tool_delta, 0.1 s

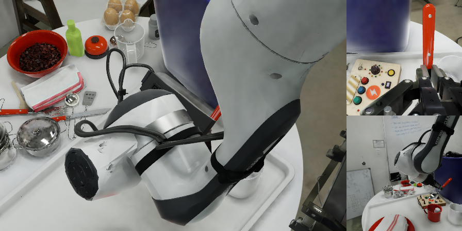R 57 710 453, 53 61 59, 72 5 -70, 12. Camera 914, 0 82 57, 100 0 0

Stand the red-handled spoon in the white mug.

R545532518505526495489
